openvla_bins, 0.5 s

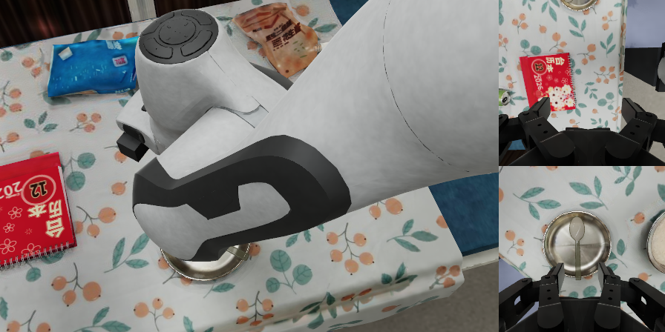R -58 48 759, 1 49 87, 50 -76 42, 42. L -299 24 562, -3 50 87, 23 85 -48, 85. Camera 814, 1 -49 -87

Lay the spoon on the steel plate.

128 127 126 130 126 129 149 128 128 128 128 128 128 255
